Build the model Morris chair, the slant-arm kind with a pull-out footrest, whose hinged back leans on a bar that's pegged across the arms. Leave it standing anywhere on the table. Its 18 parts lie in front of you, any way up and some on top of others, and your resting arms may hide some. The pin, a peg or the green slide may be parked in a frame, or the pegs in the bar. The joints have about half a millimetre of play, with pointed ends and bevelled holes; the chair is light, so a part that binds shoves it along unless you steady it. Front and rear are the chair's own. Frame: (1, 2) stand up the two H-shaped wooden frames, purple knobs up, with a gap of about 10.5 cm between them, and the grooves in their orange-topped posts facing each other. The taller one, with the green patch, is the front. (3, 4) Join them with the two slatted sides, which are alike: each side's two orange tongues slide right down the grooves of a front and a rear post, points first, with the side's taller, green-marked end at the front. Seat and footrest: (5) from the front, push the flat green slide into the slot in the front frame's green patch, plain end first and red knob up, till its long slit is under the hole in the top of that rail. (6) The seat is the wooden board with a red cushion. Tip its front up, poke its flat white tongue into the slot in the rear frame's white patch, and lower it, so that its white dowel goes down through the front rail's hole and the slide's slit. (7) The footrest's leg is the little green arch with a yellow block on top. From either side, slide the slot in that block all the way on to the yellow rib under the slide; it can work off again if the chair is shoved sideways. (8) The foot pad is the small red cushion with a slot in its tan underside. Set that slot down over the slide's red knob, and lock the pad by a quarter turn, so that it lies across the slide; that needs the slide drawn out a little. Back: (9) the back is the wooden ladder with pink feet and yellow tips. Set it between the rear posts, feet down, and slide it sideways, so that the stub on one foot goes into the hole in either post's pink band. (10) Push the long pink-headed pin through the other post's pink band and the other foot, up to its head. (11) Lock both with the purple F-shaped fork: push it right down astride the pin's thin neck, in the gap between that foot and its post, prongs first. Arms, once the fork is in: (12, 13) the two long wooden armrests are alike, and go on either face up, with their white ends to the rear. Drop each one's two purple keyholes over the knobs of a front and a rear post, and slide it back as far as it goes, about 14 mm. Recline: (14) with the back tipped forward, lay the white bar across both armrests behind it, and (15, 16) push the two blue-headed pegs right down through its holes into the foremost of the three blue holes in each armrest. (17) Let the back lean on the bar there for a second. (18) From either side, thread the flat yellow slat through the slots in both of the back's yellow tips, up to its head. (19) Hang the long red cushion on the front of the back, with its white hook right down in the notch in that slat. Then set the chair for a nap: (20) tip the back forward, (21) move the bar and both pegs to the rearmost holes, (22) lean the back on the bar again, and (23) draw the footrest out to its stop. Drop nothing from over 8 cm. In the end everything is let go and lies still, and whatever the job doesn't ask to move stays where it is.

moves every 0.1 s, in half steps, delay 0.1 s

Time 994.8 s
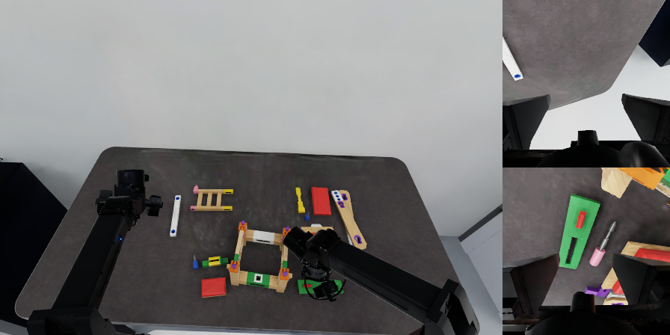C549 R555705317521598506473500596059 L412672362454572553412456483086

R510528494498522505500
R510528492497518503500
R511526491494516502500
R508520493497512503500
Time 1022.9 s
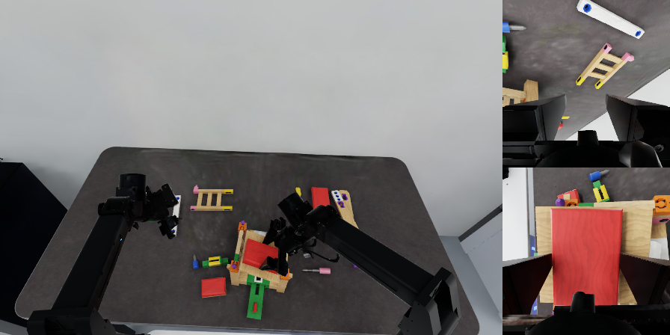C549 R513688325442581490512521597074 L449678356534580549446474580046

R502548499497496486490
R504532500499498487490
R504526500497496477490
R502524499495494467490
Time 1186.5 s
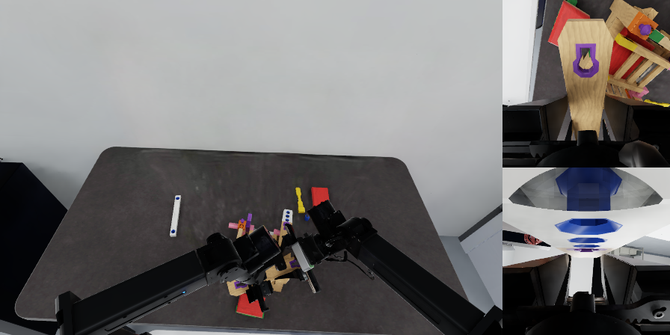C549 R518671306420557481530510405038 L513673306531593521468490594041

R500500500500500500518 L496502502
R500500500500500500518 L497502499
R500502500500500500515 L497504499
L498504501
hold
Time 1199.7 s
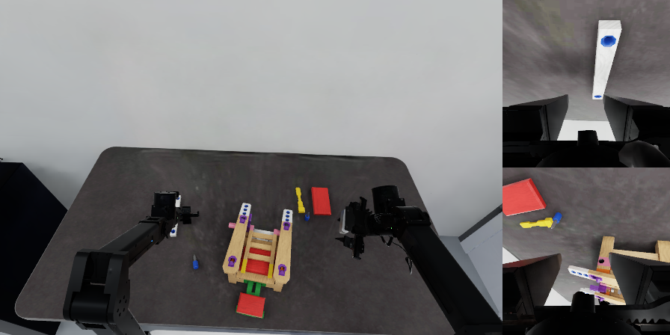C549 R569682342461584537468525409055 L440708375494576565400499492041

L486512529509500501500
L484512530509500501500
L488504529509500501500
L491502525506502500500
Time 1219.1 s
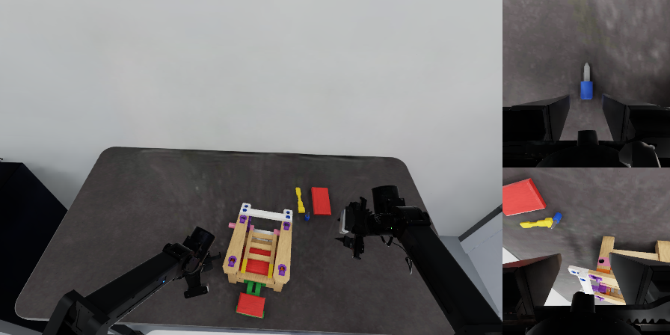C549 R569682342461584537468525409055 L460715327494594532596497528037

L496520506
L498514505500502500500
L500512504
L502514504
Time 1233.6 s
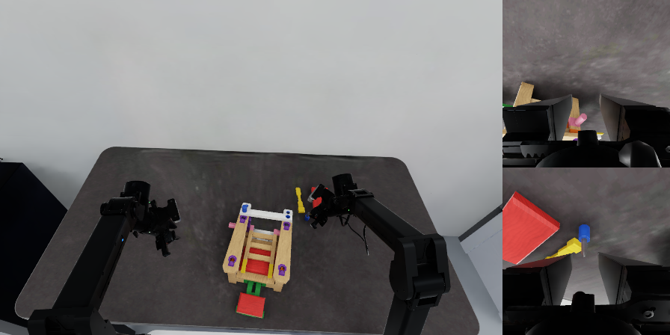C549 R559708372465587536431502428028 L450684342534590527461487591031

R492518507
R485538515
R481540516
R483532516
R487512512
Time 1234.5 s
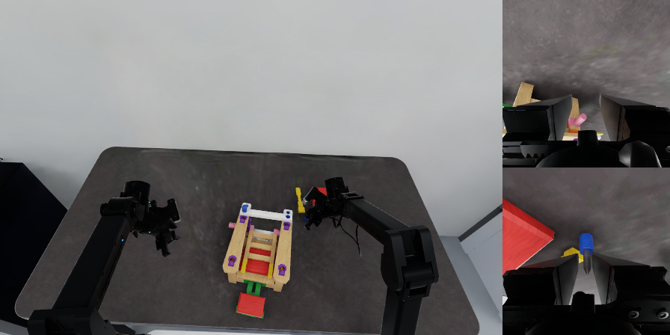C549 R556716375465587536431502428011 L450684342534590528461487591031

R499500498500498500493
R497500499500500500493
R498498501500500500493
R497478497501500502493 L530488499508506493500
R496458495502502504493 L558478498514510488500
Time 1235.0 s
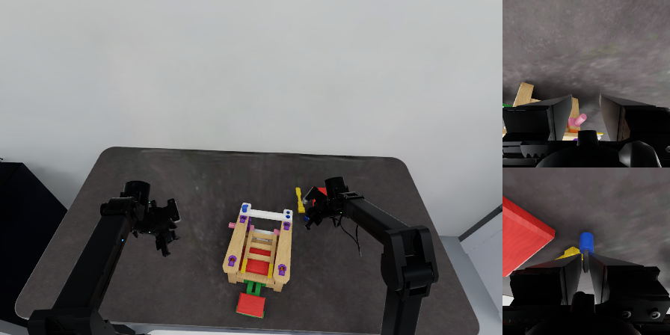C549 R556716375465587536431502428007 L451684342535590528461487591031

R496446495 L574472500517514484500
R490444491507506512493 L576472501519514484500
R487448479508510520493 L575472499519514484500
R484448481509512522493 L572470501519514484500
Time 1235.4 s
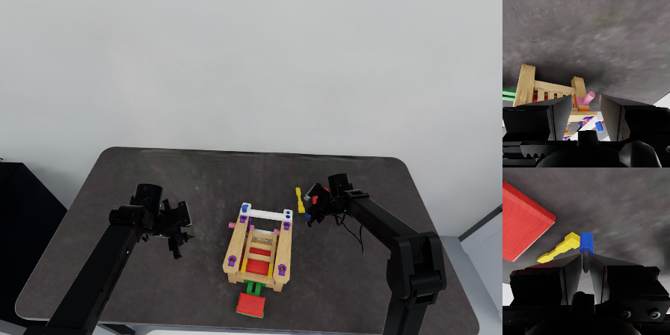C549 R556708373464585539428501431007 L463679340544583534468479592031

R483446485510514524493 L572470501518514482512
R482448483511514526493 L575470499518514482512
R482452483511512526493 L574468500519514484507
R482450483511510526493 L574468502519514484500
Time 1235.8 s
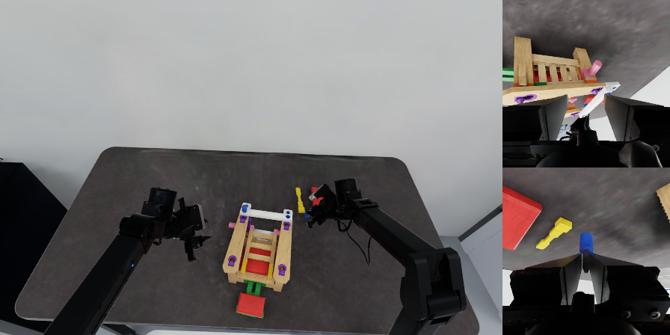C549 R554699369457577547422494438007 L476674339555574539474471592042

R482450483509510527493 L576468501521514483500
R482452483509510527493 L572468501519514484500
R484452483509508527493 L572466501519514484500
R484450481510508529493 L574468500519514484500
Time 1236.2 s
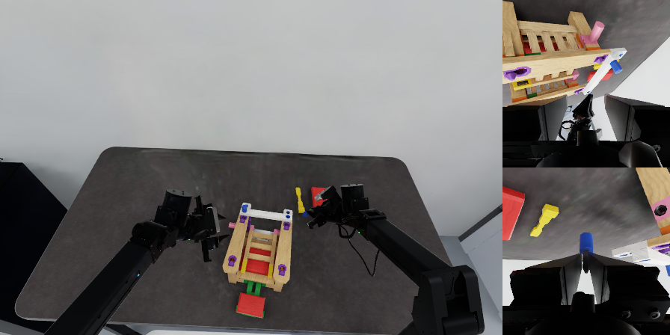C549 R551692366449568553419484443007 L490669339565563542479462590043

R484452483510508529493 L571468499519514484500
R484452483510506529493 L572468501521512483490
R484450481510504529493 L574466502521512483490
R484450481510504529493 L570468502520512485494
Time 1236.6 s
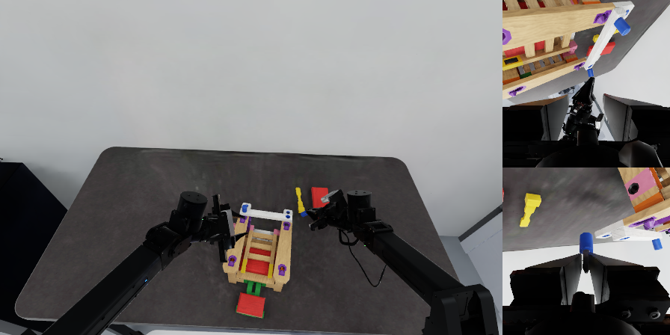C549 R549685362442556559420473447007 L503664337575551541484454587037

R483452479508502529493 L570466502520512485500
R482452477508502529493 L572466501521512483500
R485452478507500527493 L570464502521512483500
R485450478508500529493 L571464504521512483500
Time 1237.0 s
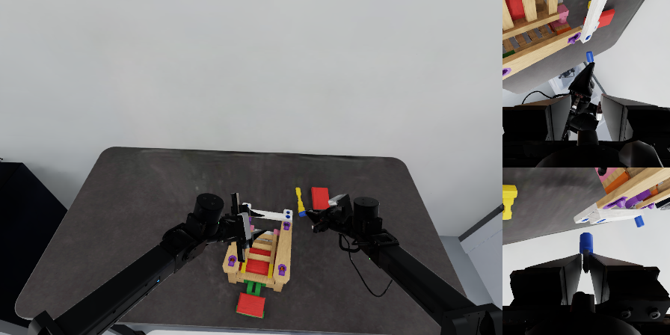C549 R547678357435544562424461448007 L516660336583539539487445583034

R483450475506498530493 L572464503522512485500
R484450476507498527493 L570458502521512483500
R482444471507494532493 L542466502514506488500
R479438463507492538493 L517480504508502494500
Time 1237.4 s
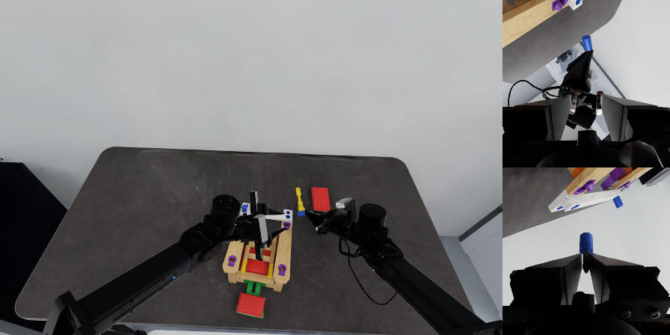C549 R545671353429531563432448448007 L528656336589528536488438578034

R478436462507490538493 L504488505
R479440465505490533493 L504490505
R483450470504490526493 L503490503
R491466482504494516493 L503492503
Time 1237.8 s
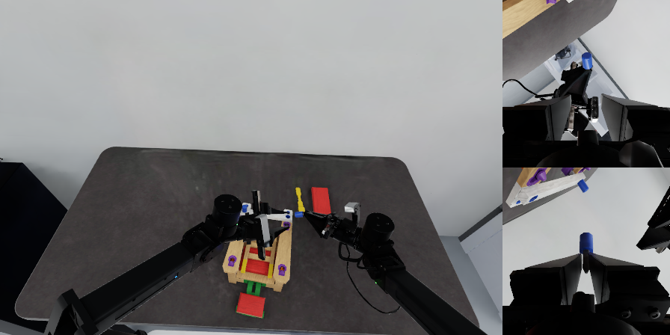C549 R542662347421514560447435445007 L529655336590527536488437577034

R491472484505494511493 L502492504
R491472484505494511493 L502492504
R491472482505492511493 L503492503
R491474484505494511493 L503492503
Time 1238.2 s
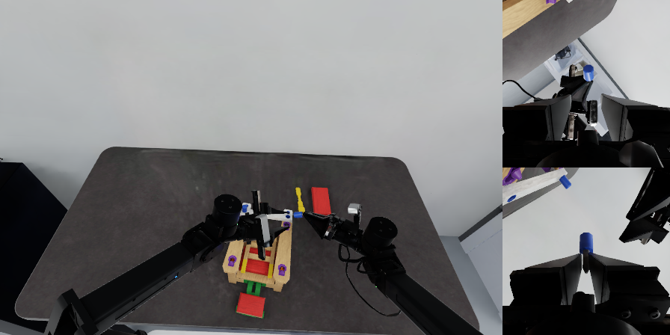C549 R540658344418507557454431443007 L529655336590527536488437577034

R491476484504494509493 L503492503
R494476485504494509493 L502492504
R494476485504494509493 L502492504
R495480487505496507493 L502492504
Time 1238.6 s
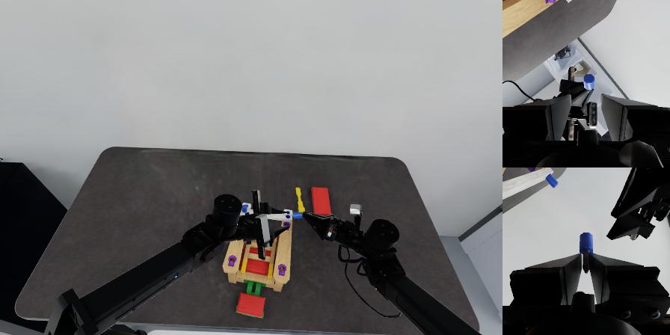C549 R539655342416502555460429442007 L529655336590526536488437577034

R496484491504496505493 L502494504
R498488494 L503494501
R498490496 L501494502
R499492498 L502494504
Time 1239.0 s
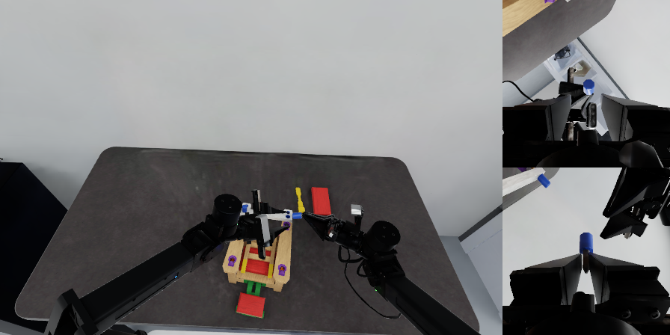C549 R539654341415500553463428442007 L529655336590526536488437576034

R499492498 L501494502
R499492498 L501494502
R500490496 L501496502
R500490496 L501494502
R498490496 L501494502
R499492498 L501494502
R499492498 L501494502
R499492498 L501494502
R499492498 L501496502
R498492496
R498490496
R500490496
R501492497
R499492498
R499492498
R498492496
R498492496
R499492498
R499492498
R498492496
R498492496
R498492496 L516506508497500499500
R498492496 L532514519493498499500
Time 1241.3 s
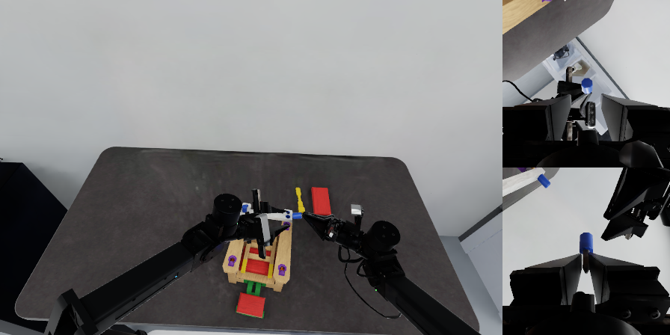C549 R539654341415500553463427442007 L530654337590525536488436576034

R498490496 L534516519493498499500
R499490498 L529510514
R499494498 L518502506
R499494498 L506500500
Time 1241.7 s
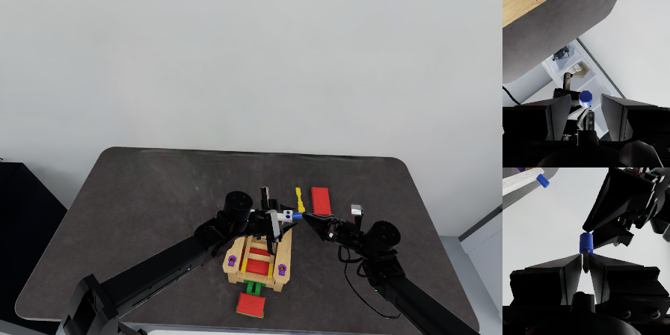C549 R539654341415500553464428441007 L535657340589526536487438577034

R499494498 L502500499498500501466
R499494498 L502500499498500501466
R499494498 L501502497498500501480
R499496498 L500502500498500501485
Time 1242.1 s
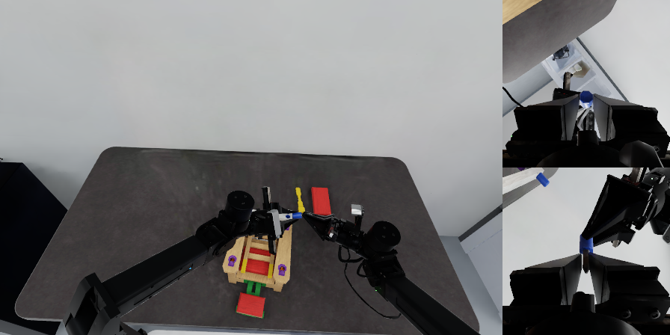C549 R539654341415500553463428441007 L536656340590526536487438577015

R499496498 L500502500498500501485
L500502500498500501485
R499498498504500498518
R499498498502500499518
R499498498502500499513
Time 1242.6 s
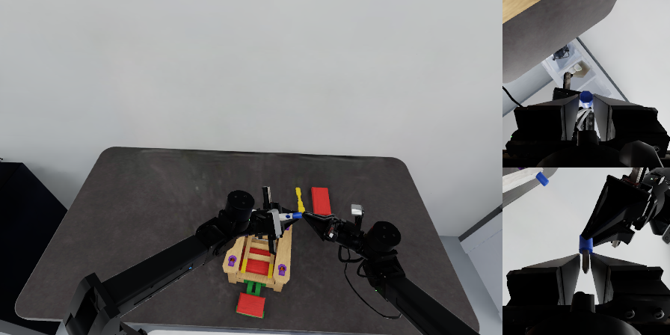C549 R539653341415499553463428441016 L536656340590526536487438577015

hold
hold
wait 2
R514500492
R526500485
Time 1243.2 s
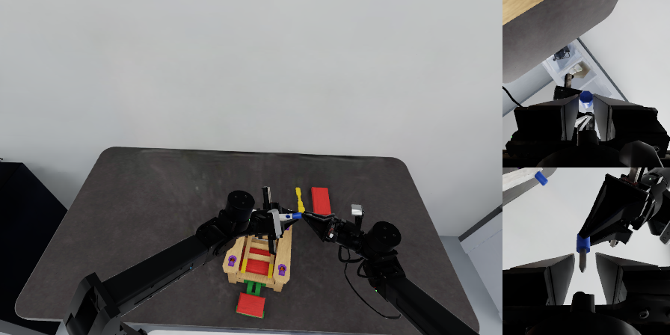C549 R539653340415499553463429440024 L536657340589527536487438578015

R533502480
R533506480
R542512496487510499500 L500506504509506511490
R552518511476520499500 L499512509517512525490
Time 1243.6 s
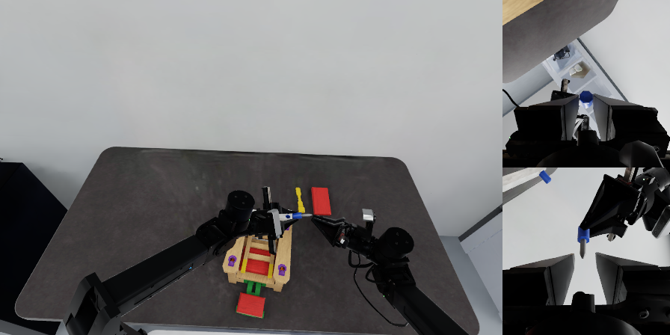C549 R545653337416499554462429440024 L536657340589527536488438578015

R558524521469526498500 L500518511523516534490
R562526524467530498500 L500522506524518538490
R562526524467530498500 L499524507524518538490
R562526524467530498500 L497524510524518538490
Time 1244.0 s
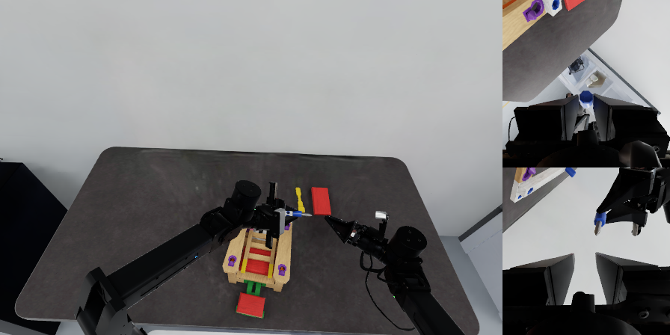C549 R556656341426511566453421460024 L536658342586540533508428569015

R564524524468530496500 L497522510524518538490
R563524522468530496500 L497524510525516540490
R563526522468528496500 L497524508524516538490
R563528522468528496500 L497524508524518538490
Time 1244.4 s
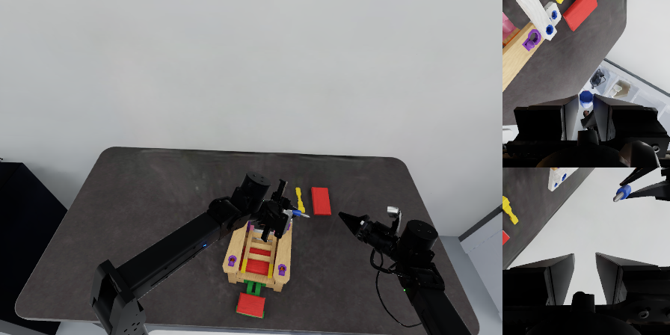C549 R568660346439526575447417486024 L536662345578554532531423556015

R564528519468528496500 L497522510522518538490
R564526519468530496500 L497522510522518538490
R564526519468530496500 L497524508522518538490
R566526518468528496500 L497524508522518538490
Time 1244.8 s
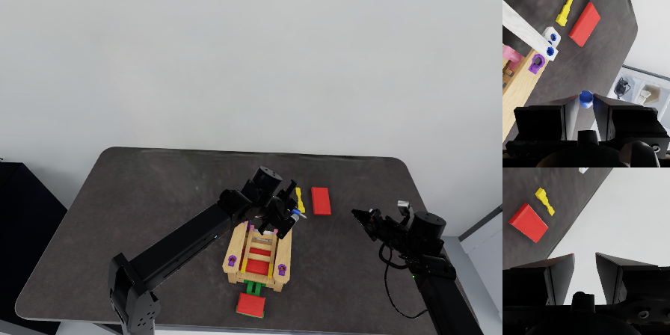C549 R580665350454543578444418513024 L537665348567566534553425540015

R566526518468528496500 L497522508522518538490
R566526518466528497500 L495522509522518538490
R565526517466528497500 L496522510522518538490
R567528516466528497500 L496522510522518538490
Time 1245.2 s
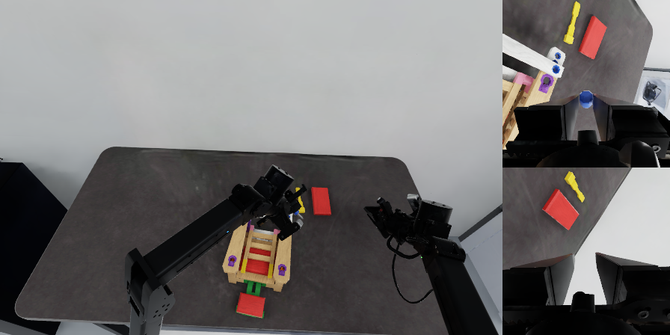C549 R592669355469559574446424538024 L536668350555574538572435524015

R564526513466526497500 L495520509520516537490
R556524510469524498500 L496518506517514532490
R544520508476520499500 L496516506513512527490
R525514503485512500500 L497516508515514531490
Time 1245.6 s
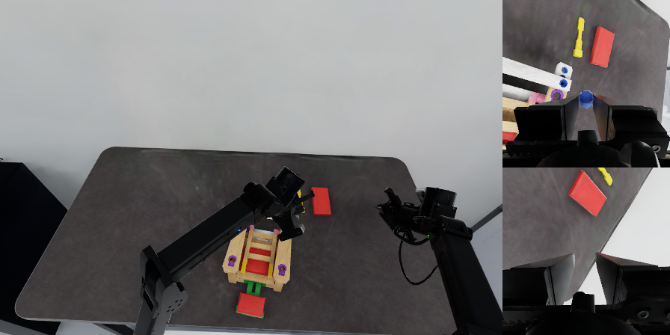C549 R603673358480573565451435558024 L536670353543579544585449510015

R513508499494506500500 L496520510519516536490
R506504498 L495522509520516539490
R504502498 L496520510520516539490
R504502498 L496514506513512527490
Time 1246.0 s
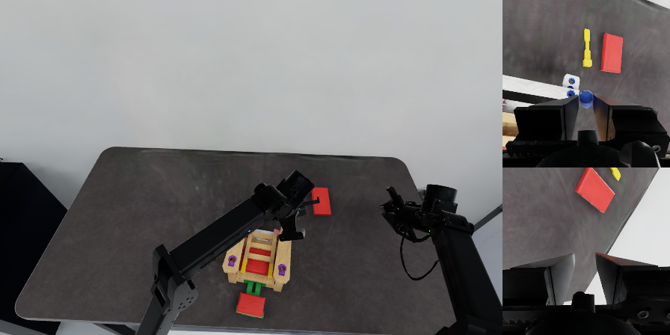C549 R605674358482576563453437562024 L536673355530581551594466498015

R504502498 L496514506512512525490
R504502498 L497514508516512528490
R504502498 L498514505512512525490
R504502498 L499514507513512527490
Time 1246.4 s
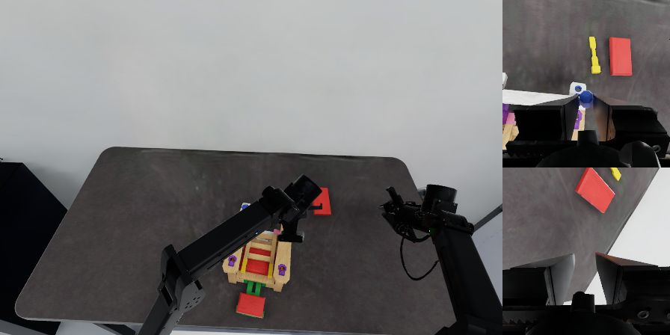C549 R605674358482576563453437562024 L536674357522580556598481489015

R504502498 L496512510517514530490
R504502498 L497514508513512527490
L499512503507508517490
L498510501501504508490
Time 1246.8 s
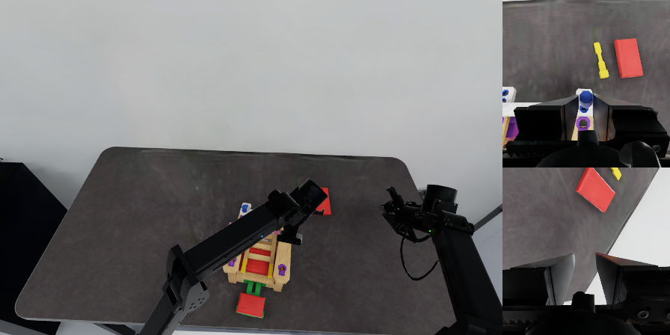C549 R605674358482576563453437562024 L535676358515577562598495482015

L499506498
L499508498
L499506498
L499508498
L498508496
L498508496
L499508498
L498508496
L498508496
L498508496
L498508496
L498508496
L497506499
L497506499
L499506498
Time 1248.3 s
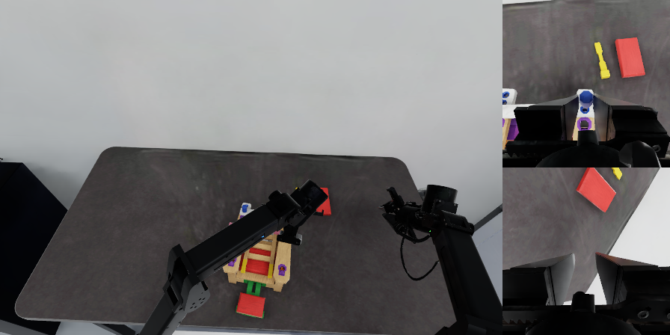C549 R605674358483576563454437563024 L535676359515577562598497481015

L499506498
L497506499
L497506499
L497506499
L499506498
L499506498
L499506498
L497506499
L497510497
L497516497
L499512498502500504490
L500508500
L499512498
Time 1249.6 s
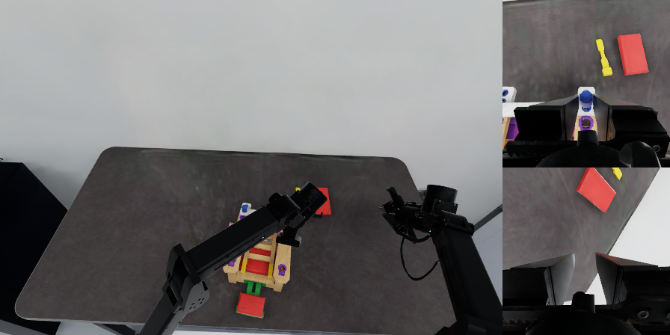C549 R605674358483576563454437563024 L535678358514577562598498481015

L498514496
L500510496
L500508496501498497490
L500508496
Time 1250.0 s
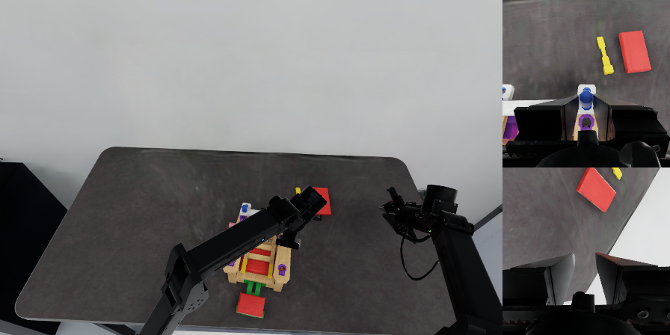C549 R605674358483576563454437563024 L535681358513577562598499481015

L498510494
L499510492
L500508494
L498510496
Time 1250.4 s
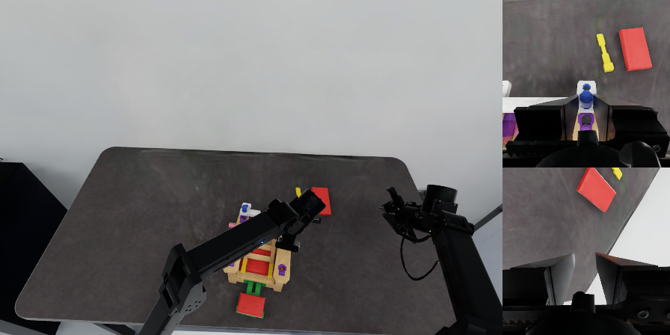C549 R605674358483576563454437563024 L535683357513577562598498481015

L499512498
L499510498
L499510498
L499512498
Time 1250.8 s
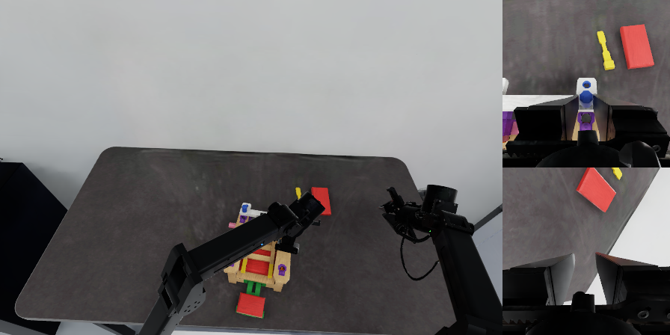C549 R605674358483576563454437563024 L535686357513577562598498481015

L499510498
L500514496
L500518496
L500520496
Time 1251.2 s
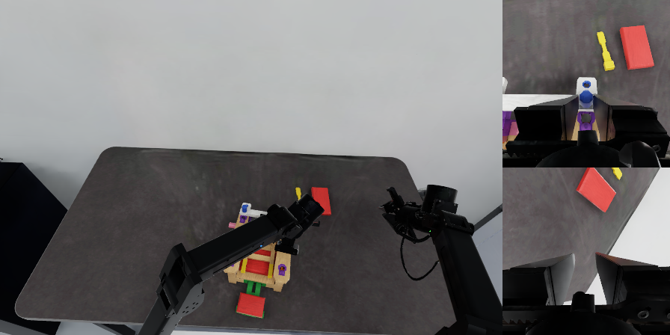C549 R605674358483576563454437563024 L535686357514576564598498481015

L498526496
L498532496
L498534496494500502490
L500500500500500500490
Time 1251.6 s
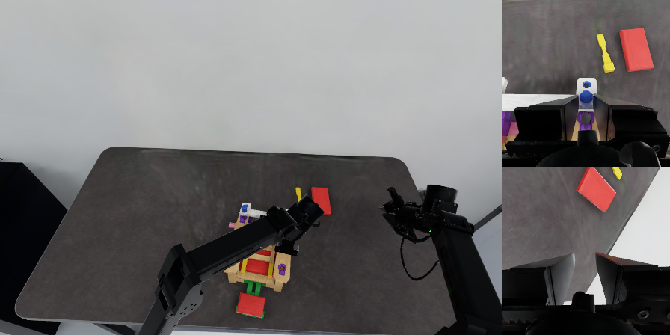C549 R605674358483576563454437563024 L535686357514574565598498482015

hold
L500504500
L500506500
L500506500
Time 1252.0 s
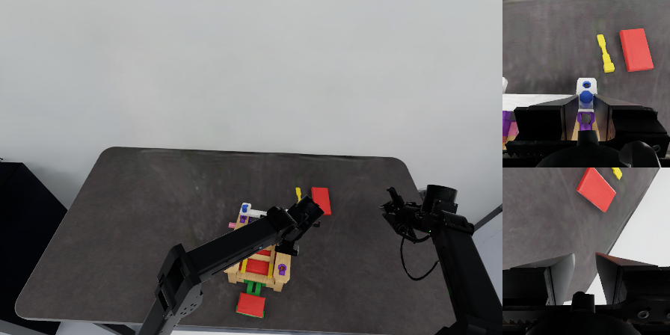C549 R605674358483576563454437563024 L535686357514574565598498482015

L500506500
L500506500498500501518
L502506499498500501518
L500504500500500500514
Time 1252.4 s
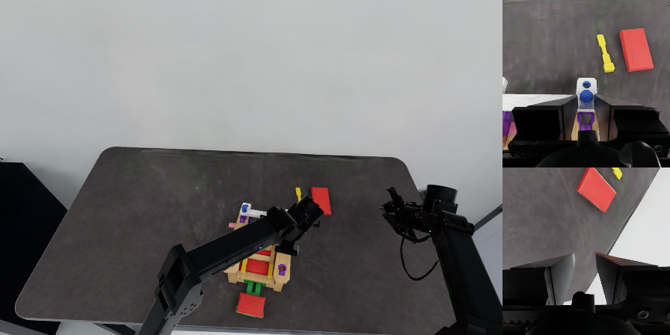C549 R605674358483576563454437563024 L535686357514575565598498482024

hold
hold
hold
hold
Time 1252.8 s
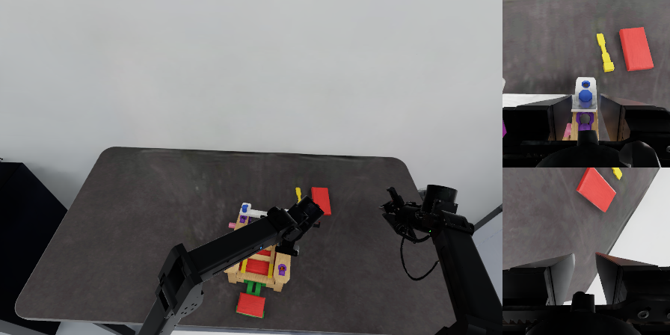C549 R605674358483576563454437563024 L535687357514575565598497481032

L495480483
L492460464499498498500
L488470460497486488500
L487494464496476480500
L486512467496470476500
